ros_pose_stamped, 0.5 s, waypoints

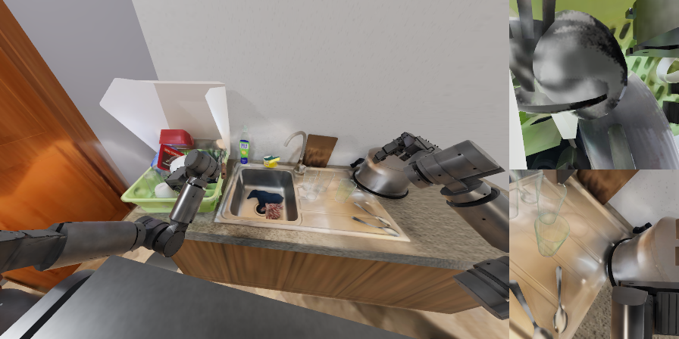R 651 -427 291, 46 33 -82, -38 91 16, 117, tips -60 -31 151, -99 -164 147, -74 -184 143, -6 -90 63. L 526 441 97, 34 -34 -88, -24 87 -43, 96, tips -62 62 142, -80 167 130, -60 196 128, -11 105 33. Base. Head 12 36. Camera 52 14 599, 79 17 -59, 21 -98 0
right_pose: {position: {x: 0.6510, y: -0.4268, z: 0.2908}, orientation: {x: -0.163, y: 0.941, z: 0.129, w: 0.268}}
right_gripper: {position: 0.1170}
right_thumb: {thumb_x: -0.0596, thumb_y: -0.0314, thumb_z: 0.1512}
right_index: {index_x: -0.0989, index_y: -0.1640, index_z: 0.1467}
right_middle: {middle_x: -0.0745, middle_y: -0.1841, middle_z: 0.1433}
right_ring: {ring_x: -0.0057, ring_y: -0.0900, ring_z: 0.0635}
left_pose: {position: {x: 0.5256, y: 0.4413, z: 0.0972}, orientation: {x: -0.156, y: 0.956, z: -0.203, w: 0.144}}
left_gripper: {position: 0.0962}
left_thumb: {thumb_x: -0.0616, thumb_y: 0.0617, thumb_z: 0.1423}
left_index: {index_x: -0.0799, index_y: 0.1669, index_z: 0.1303}
left_middle: {middle_x: -0.0596, middle_y: 0.1957, middle_z: 0.1279}
left_ring: {ring_x: -0.0108, ring_y: 0.1046, ring_z: 0.0328}
base: {forward: 0.0000, left: 0.0000, turn_left: 0.000}
head: {pan: 0.209, tilt: 0.629}

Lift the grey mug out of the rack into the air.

right_pose: {position: {x: 0.6510, y: -0.4270, z: 0.2908}, orientation: {x: -0.163, y: 0.941, z: 0.128, w: 0.268}}
right_gripper: {position: 0.1176}
right_thumb: {thumb_x: -0.0594, thumb_y: -0.0323, thumb_z: 0.1510}
right_index: {index_x: -0.0983, index_y: -0.1632, index_z: 0.1468}
right_middle: {middle_x: -0.0740, middle_y: -0.1833, middle_z: 0.1434}
right_ring: {ring_x: -0.0057, ring_y: -0.0901, ring_z: 0.0639}
left_pose: {position: {x: 0.5212, y: 0.4395, z: 0.0899}, orientation: {x: -0.126, y: 0.968, z: -0.215, w: 0.041}}
left_gripper: {position: 0.0977}
left_thumb: {thumb_x: -0.0616, thumb_y: 0.0619, thumb_z: 0.1422}
left_index: {index_x: -0.0797, index_y: 0.1664, index_z: 0.1303}
left_middle: {middle_x: -0.0594, middle_y: 0.1952, middle_z: 0.1280}
left_ring: {ring_x: -0.0110, ring_y: 0.1047, ring_z: 0.0323}
head: {pan: 0.207, tilt: 0.628}
